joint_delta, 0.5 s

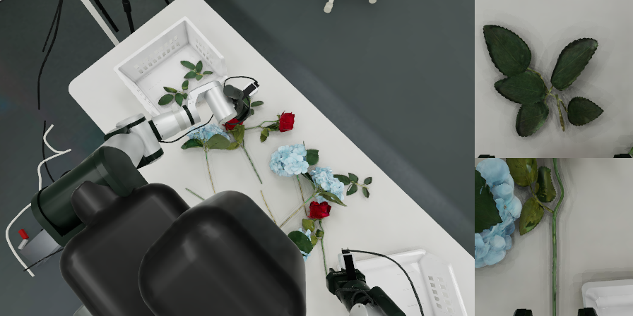R joints -4 -82 27 -108 -76 36 -123, 245 -363 139, 19 24 -95, 80 -60 1, 27. L joints -31 31 -12 -77 26 58 76, 429 285 77, 41 -2 -91, -4 -100 0, 70. Camera 153 20 1056, 13 13 -98, 72 -69 0

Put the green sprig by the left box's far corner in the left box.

R500500500500500500500499 L495490499522491483494501
